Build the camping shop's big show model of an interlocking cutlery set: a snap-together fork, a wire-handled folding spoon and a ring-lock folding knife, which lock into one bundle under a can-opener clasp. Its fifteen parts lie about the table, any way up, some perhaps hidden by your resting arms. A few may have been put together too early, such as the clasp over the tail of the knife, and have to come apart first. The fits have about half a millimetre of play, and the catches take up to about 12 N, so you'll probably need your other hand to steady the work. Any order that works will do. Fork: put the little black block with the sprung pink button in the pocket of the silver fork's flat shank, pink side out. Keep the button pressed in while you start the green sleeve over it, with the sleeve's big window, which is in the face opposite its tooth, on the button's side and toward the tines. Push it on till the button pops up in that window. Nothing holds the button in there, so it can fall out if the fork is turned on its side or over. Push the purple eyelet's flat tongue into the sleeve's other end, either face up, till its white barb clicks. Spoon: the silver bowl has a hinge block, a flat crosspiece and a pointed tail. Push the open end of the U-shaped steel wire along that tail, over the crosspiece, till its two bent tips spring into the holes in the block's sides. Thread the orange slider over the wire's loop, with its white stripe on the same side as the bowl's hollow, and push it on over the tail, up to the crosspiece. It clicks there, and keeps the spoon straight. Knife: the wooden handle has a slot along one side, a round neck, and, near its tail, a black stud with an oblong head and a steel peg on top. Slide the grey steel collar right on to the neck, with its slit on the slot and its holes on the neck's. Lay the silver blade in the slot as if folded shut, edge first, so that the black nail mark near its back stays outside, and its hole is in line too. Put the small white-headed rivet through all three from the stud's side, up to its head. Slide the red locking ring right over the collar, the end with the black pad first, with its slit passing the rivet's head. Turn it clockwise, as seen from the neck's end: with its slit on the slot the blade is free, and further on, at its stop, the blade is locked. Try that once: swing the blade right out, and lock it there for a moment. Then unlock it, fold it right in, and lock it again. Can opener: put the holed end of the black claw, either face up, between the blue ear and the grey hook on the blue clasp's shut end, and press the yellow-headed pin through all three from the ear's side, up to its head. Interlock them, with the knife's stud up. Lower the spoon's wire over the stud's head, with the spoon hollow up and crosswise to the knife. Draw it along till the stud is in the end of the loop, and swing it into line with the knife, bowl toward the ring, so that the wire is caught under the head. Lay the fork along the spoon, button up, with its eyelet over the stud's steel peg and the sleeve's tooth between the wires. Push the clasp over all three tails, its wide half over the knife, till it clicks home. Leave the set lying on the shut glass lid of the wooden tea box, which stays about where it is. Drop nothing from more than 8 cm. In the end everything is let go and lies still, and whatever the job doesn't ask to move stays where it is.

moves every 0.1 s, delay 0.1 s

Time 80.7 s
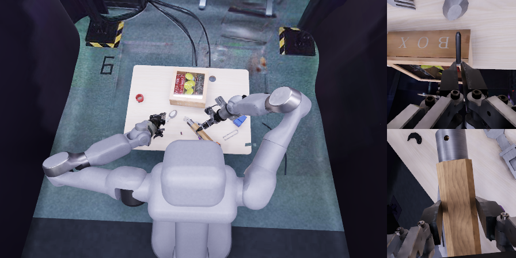C572 R508819348437575480556562554040e591685331 L463809372529569566406509532006e365732277

L536492499508510498494
L534492501507509498494
L533493501507509498494
L534494501508510498494
L531495501507509499494
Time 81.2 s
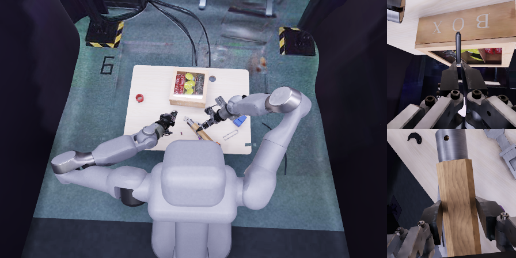C572 R508819348437575480556562554040e591685331 L481804372543558569413506549006e369740280

L532496500507509499494
L534496501508510499494
L532498500507510499494
L527502498507508499494e509517504
L522506497506507499494e508516501
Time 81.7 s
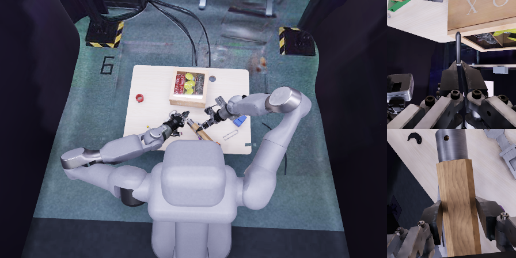C572 R508819348437575480556562554040e591685331 L498802371557547568423500564006e373747284

L517508496504506499494
L512506499504504499494
L511506497503504499494
L506505498
L499505499
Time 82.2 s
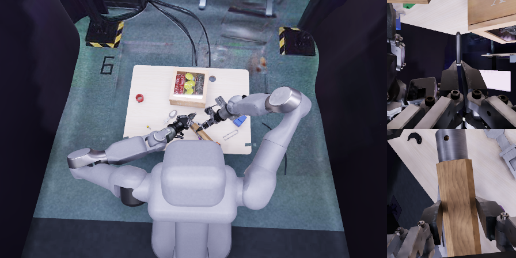C572 R508819348437575480556562554040e591685331 L507804368564540565430497571006e376752285

L496505498
L496507497
L495507498501501501494
L496507498
L495506499
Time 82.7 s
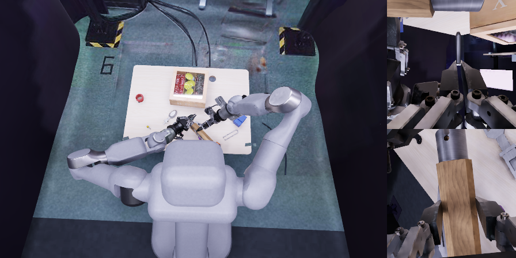C572 R508819348437575480556562554040e591685331 L506806367565540565431496572006e376752285

L496504499
L496504499
L497503499
L498502500
L498501501
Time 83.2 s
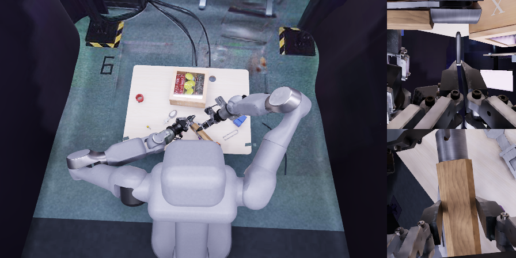C572 R508819348437575480556562554040e591685331 L505808367565540565431496572006e375751284

L498501501
L498501501
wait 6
L499500499501501500494
L499500499502502501494
L498502498502503502494
L499502498502503502494
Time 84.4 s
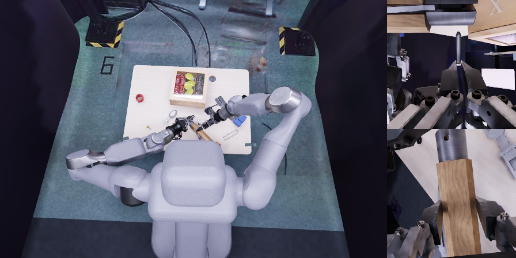C572 R508819348437575480556562554040e591685331 L505808366566539564433494574006e375751284

L498502500
L500501500
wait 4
L500500499
L500500499499500499494
L500501499
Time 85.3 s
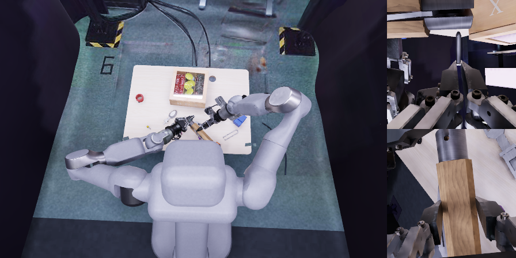C572 R508819348437575480556562554040e591685331 L504808366567539563434493575006e374750284

L499501499
L498502499
L498502498
L498503498
L499503498
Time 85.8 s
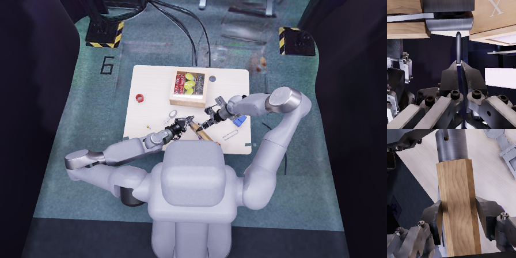C572 R508819348437575480556562554040e591685331 L504809366567539563434493575007e374750283

L499503499
L499503499
L499502499
L499502499
hold
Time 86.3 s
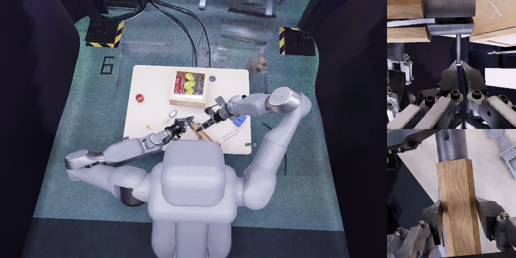C572 R508819348437575480556562554040e591685331 L503810366567539563434493575007e374750283

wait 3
L498502499
L497504498
L498504498
L497505498
L497504498
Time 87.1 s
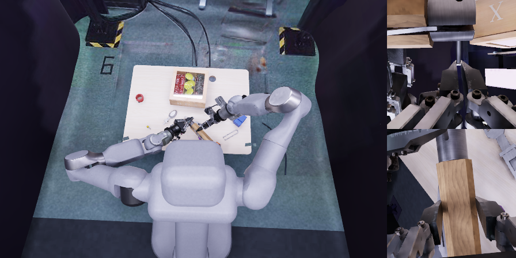C572 R508819348437575480556562554040e591685331 L503811365567539563434493575007e374750282

L498503499
L498503499
L497504498
L498504499
L498504499
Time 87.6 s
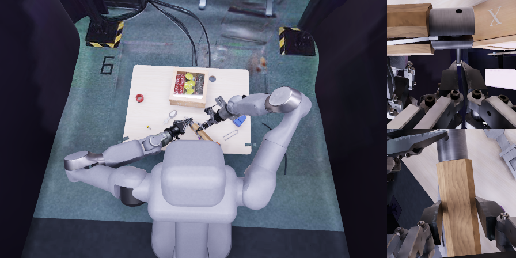C572 R508819348437575480556562554040e591685331 L502812364567539563434493575007e373749282

L497504499
L497504499
L497504498
L497504498
L498504499
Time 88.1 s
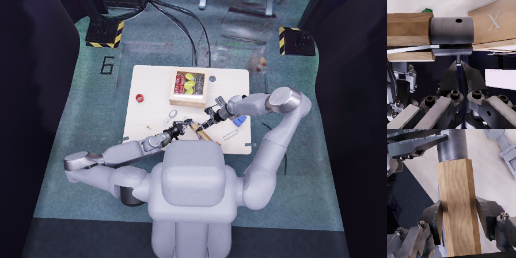C572 R508819348437575480556562554040e591685331 L501814363567539563434493575007e373749281

L499502500
hold
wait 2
L500500501500500500514
L500500501500500500509
L500499500500500500507
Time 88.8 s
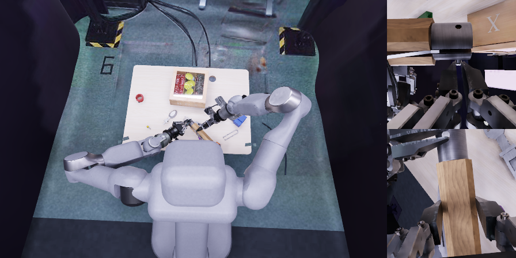C572 R508819349437575480556562554040e591685331 L500815363567539563434493575011e373749281

hold
hold
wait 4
L502497502
L503495504
L503495504
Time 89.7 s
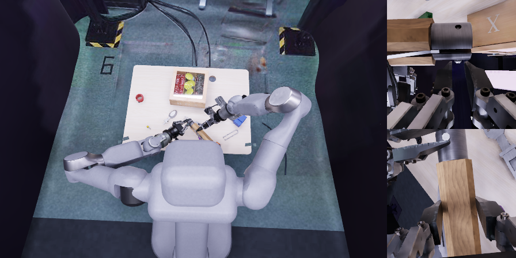C572 R508819349437575480556562554040e591685331 L500815363567540563434493575015e373749281

L502496502
L502498501
L501499501
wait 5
L501500500500500500485
L501500500500500500485
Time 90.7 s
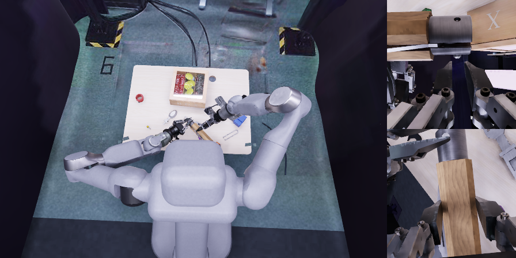C572 R508819349437575480556562554040e591685331 L501814364567539563434493575010e373749281

L500500500500500500491
hold
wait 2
L498502499
L497504498
L497504498
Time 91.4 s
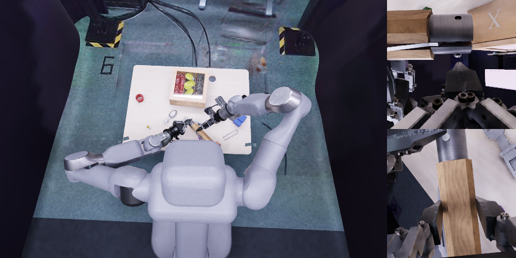C572 R508819349437575480556562554040e591685331 L501813364567539563434494575000e373749281

L498504498
L499504497
L499504497
L499504497
L499503498
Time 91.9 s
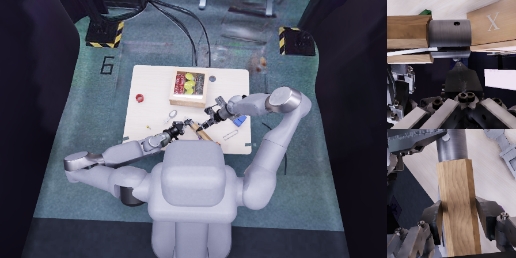C572 R508819349437575480556562554040e591685331 L500814363567539563434493575000e373749281

L499503498
L499502498
L499502498
L500502498
L500501498
L500501498
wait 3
L500501499500500501533
L500501499500500501533
L501501499500500500528
L501500500500500500511
hold
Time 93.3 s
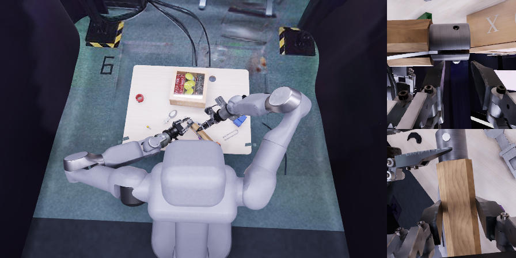C572 R508819348437575480557562554040e591685331 L500815363567540563434493575031e373749281

hold
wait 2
R504499506504493499490 L491494492
R509499512507485497490 L482489484
R510498517507485497490 L472490485498496500500
R509499516506488497490 L469492489496493501500
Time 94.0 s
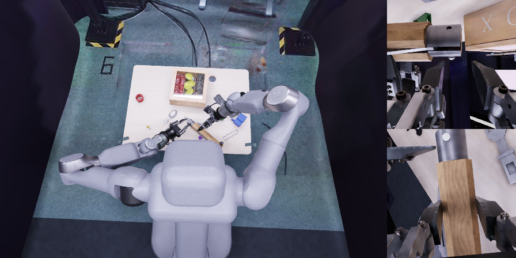C572 R510818350441577476549558565040e589684332 L494813360566540564433493574033e370744278

R509500513506489497490 L467492493496493501500
R508499512506489498490e496498501 L466493500496493501500
R508498512506489498490e498499500 L464496506496492501500
R507498512506490498490 L464497509497492501500
R504499508504494499490 L477498506498495501500
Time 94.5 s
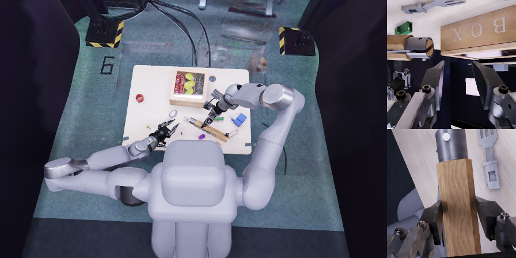C572 R515818355451583472535548581040e584683334 L475811360555547569423497563033e364731271

R504499508503493499490 L477499508498495501500
R508500509504490498490 L471499511497493501500
R508500512506489497490 L464499515497492501500
R506499509504494498490e503501499 L476499511498495501500
R506498508504494498490e505502499 L475500512498495502500
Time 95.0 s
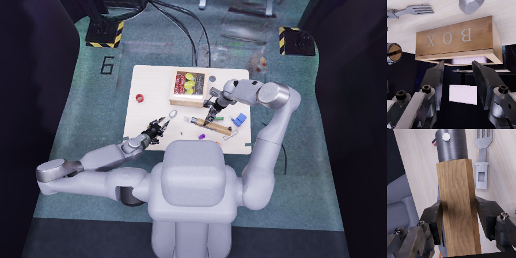C572 R517817359458586471524541588040e581682335 L462811364547552572417499555033e362724268

R506499509505491499490 L470502514497493501500
R506498511505489499490 L463502517497491502500
R504498509504493499490 L476501512499495501500
R506499510504493498490 L477500513499495501500
R508500510505491497490e502502500 L470503516497493501500
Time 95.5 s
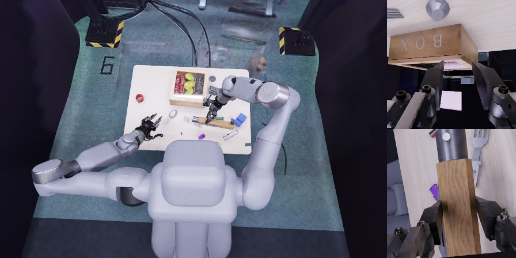C572 R520817362464589471512535593040e580681335 L451813369539556573412500547033e362721267

R508499512506490497490e503502500 L464503520497491502500
R502498508503494500490 L475501514498494502500
R503499508503493499490 L477501514498495501500
R507500510505490498490 L471503518497493501500e500505497
R508499511506489498490e501500500 L464505522497492502500e501507498
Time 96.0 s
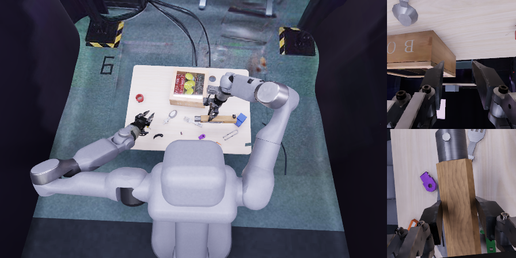C572 R523817366472592473495527596040e579682335 L436815378528562574406500535033e362721267

R506498508504494499490e506502499 L477503514499494501500
R503498508504494499490 L478505514498494501500
R507500509505491498490 L475507518497493501500
R507498511505489498490 L468506525497492502500
R506498509504493498490e504502500 L478503517498495501500
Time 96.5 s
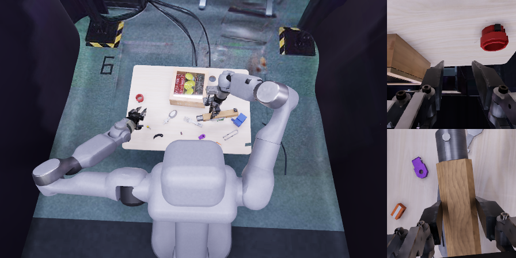C572 R527816369478595476482521596040e579681335 L425819385519566573403500525033e362724267

R506499510504493498490e506503499 L480505518499494501500
R505499508504492499490 L480510520497493501500
R505499508504492499490 L480509521497493501500
R504499508504493499490 L481505519499494501500
R503500507503496499490e505502499 L488503512500497500500
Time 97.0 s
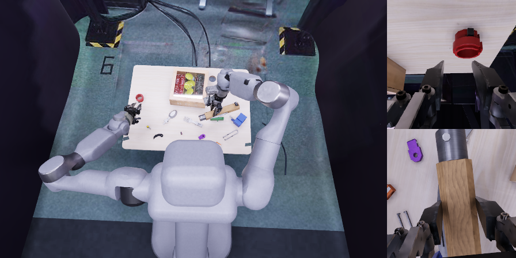C572 R530816372485597479468515593040e579681335 L416823394509570571401499514033e364730272

R504499507503496499490e507503499 L494505510500498500500
R503499506503495500490 L496506511499498500500
R503499505503495500490 L498505510
R503499505502496499490 L496503509
R503500506502497499490 L497503507500498500500
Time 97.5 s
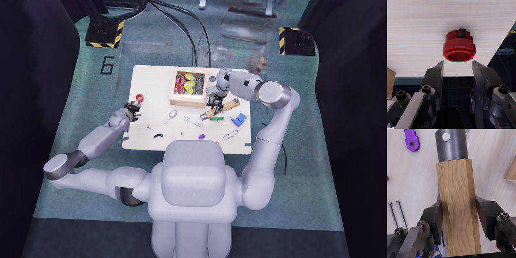C572 R532815374488598482460512591040e581681334 L414827398508571570401499512033e366734274

R503500506502497499490e505503500 L498503507
R503500506503497499490e507504499 L499503507
R501499504 L497502506
R501500503502498500490 L497502505500499501500
R502500503 L498501504
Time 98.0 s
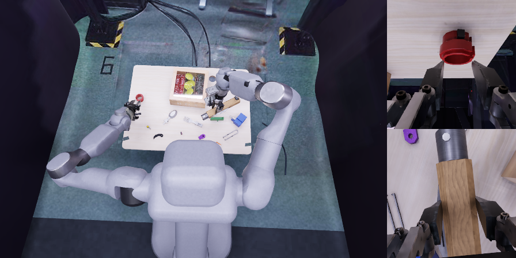C572 R533815376490598484456510589040e581682334 L413829401506571570400498510033e367737276

R501500503 L500500503
R501500503 L499499502
R501500503 L499499501
R501500503
R501500503
R501500502
R501500502
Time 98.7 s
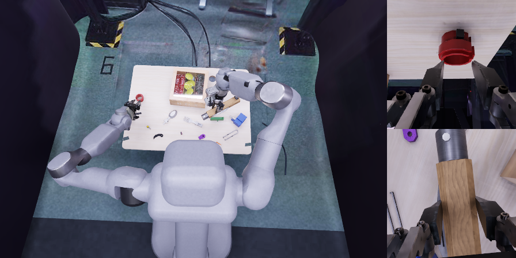C572 R533815376490598485455509589040e581682334 L414829401506571570400498510033e367737276

hold
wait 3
L499500500500500500534
L499500500500500500534
L499500500500500500526
L500500500500500500509
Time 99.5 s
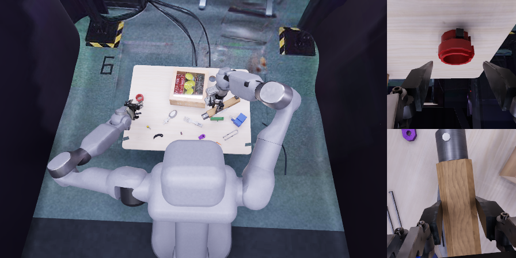C572 R533815376490598485455509589040e581682334 L414829401506571570400498510061e367737276

hold
hold
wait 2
L500503504
L500507508
L502509510
